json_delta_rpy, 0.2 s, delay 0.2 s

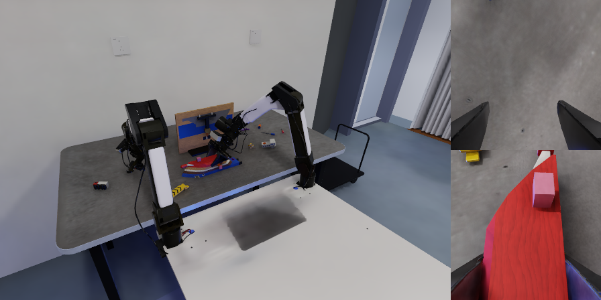R 304 7 48, 0 70 -71, 100 0 0, 54. L 396 267 67, 38 -22 -90, 51 -76 40, 53. Camera -577 430 666, 75 -43 -49, -50 -87 0

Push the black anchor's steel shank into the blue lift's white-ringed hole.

{"right": {"position": {"x": 0.5, "y": -0.3, "z": -0.6}, "grip": 0.15}, "left": {"position": {"x": 7.5, "y": 12.6, "z": -6.9}, "rotation": {"roll": 5.5, "pitch": -4.2, "yaw": -4.5}}}
